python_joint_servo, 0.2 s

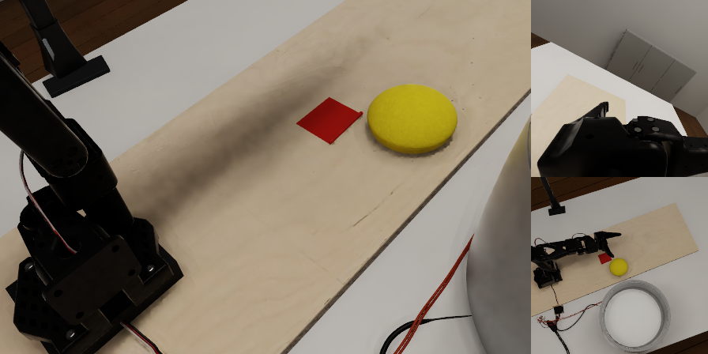R joints 95 -10 30 -9 -58, 316 -32 183, 98 -8 -19, 2 -88 47, 114. Camera -3 -249 311, 39 52 -76, 71 -70 -11
arm.servo_j([1.654, -0.182, 0.531, -0.153, -1.017])
arm.gripper.move(0.114)

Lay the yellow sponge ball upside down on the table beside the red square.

arm.servo_j([1.687, -0.128, 0.639, -0.254, -1.148])
arm.gripper.move(0.105)
